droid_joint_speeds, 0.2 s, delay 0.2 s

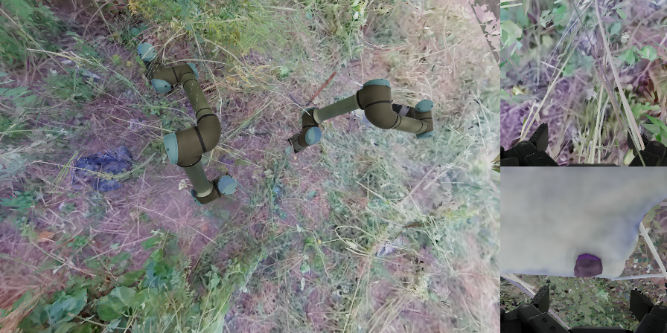R joints -32 -72 76 -51 -63 -154, -13 -850 308, 71 28 -64, -37 93 0, 88. L joints 83 -57 75 -116 -95 72, 740 363 154, 11 -10 -99, 98 20 9, 87. Camera 64 443 1243, -3 -26 -97, -48 -84 24

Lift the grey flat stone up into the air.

[0.00, 0.00, 0.00, 0.00, 0.00, 0.00, 0.00, 0.35, 0.06, 0.08, -0.01, 0.07, 0.29, 0.00]
